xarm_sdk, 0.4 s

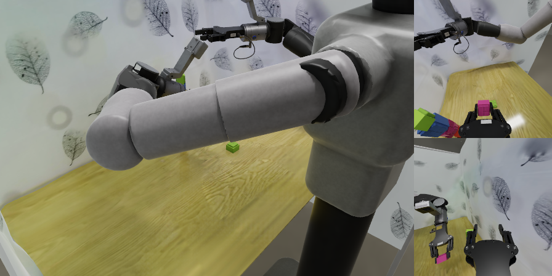R 586 -115 337, 47 88 -1, 88 -47 -1, 58. L 444 -9 181, -2 -85 -53, -99 9 -12, 31. Camera -182 620 632, 60 -59 -54, -70 -71 0
right.set_servo_cartesian([586.4, -115.0, 337.4, -123.2, -89.4, 5.2])
right.set_gripper_position(696)
left.set_servo_cartesian([444.5, -9.4, 180.7, -167.4, -57.4, -106.0])
left.set_gripper_position(379)

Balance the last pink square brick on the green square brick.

right.set_servo_cartesian([586.2, -114.9, 337.2, -128.5, -89.4, 10.6])
right.set_gripper_position(695)
left.set_servo_cartesian([449.0, 9.6, 217.7, -160.9, -73.0, -105.2])
left.set_gripper_position(307)
